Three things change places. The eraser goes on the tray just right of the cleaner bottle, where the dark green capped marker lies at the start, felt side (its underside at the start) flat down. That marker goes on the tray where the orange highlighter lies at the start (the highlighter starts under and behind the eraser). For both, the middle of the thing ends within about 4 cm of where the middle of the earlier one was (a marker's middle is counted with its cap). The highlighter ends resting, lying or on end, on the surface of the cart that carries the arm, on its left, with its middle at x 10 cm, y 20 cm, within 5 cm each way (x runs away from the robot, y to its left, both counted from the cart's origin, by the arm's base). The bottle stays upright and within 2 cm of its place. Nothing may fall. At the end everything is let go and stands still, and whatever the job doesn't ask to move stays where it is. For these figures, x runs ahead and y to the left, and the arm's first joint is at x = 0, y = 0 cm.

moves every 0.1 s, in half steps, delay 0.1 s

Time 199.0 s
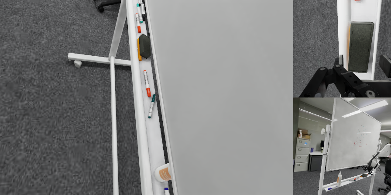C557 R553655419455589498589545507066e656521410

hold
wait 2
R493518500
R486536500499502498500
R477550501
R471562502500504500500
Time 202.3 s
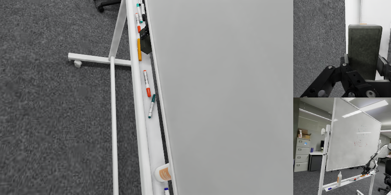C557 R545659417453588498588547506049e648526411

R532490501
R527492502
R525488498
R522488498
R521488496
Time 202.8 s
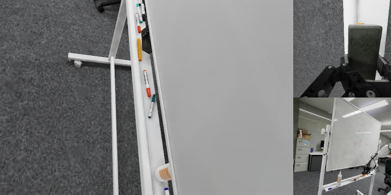C557 R547659417454589499589546506049e650524410

R521488496
R521488496
R521488496
R523488495
R521486496
R518486498
R513488499
R511490498
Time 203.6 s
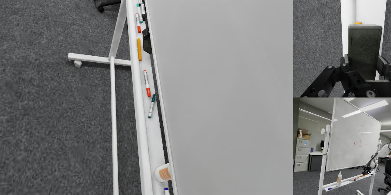C557 R548658417455589498589545505049e651524409

R511492498
R511492498
R511492498
R509492499
R509490499
R508490497
R506492498
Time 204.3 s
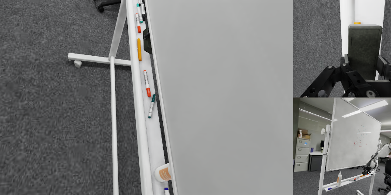C557 R548658417455589498589545505049e652524409

R506494498
R507494500
R507496500
R507494500
R506494498
R504494500
R504494500
R504494500
R504494500
R506494498
R510494470
R512496440501498497490
R516498412
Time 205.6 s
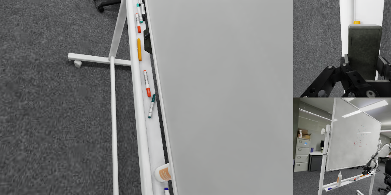C557 R549657416455589498589545505049e652523407

R512496429
R512496426501496497490
R513496430
R515500427502496496490
R517502414504496495490
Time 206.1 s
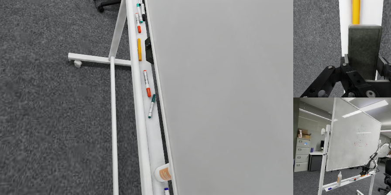C557 R551657400457590497590543504049e654522399

R518502406504496495490
R517502404502496496490
R517502404502494496490
R516502409503494498490
R513502416505494497490
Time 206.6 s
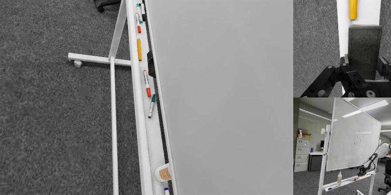C557 R554657381459591496591541505049e657522389

R508502445505496497490
R507504444505494497490
R502506440506494498490
R501506426506494498490
R494506442504494500490
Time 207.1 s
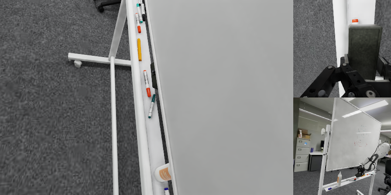C557 R558656367462592496592538505049e661521382

R491506437507494500490
R487508435507494500490
R485508424509496499490
R480510442508494502490
R478512438511494502490
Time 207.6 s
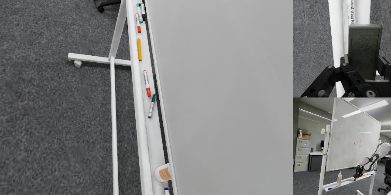C557 R562655352465593493593536505049e664521378

R477516437511494502490
R478516424513494501490
R475514442511494502490
R474514436512494504490
R474516433512496504490
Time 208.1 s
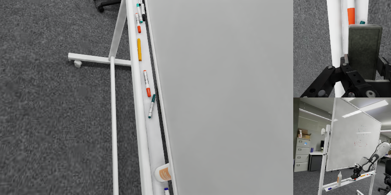C557 R564655338467594493594534506049e665523373

R477516422511496502490
R476516439512494504490
R476518435512494504490
R475520431512494504490
R476520421510494505490
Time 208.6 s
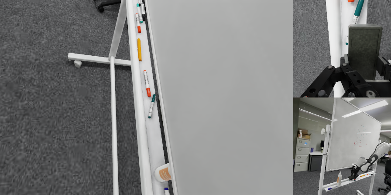C557 R565655325469595493595532507049e666525367

R477524411510494505490
R479530402510494505490
R478532424510494505490
R475538426510496505490
R473540432510496505490
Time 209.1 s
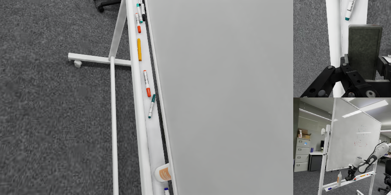C557 R567656310469595494595531508049e667528360

R474542433508496505490
R473548442508496505490
R470552453508496505490
R469550470508496505490
R468550480508498505490
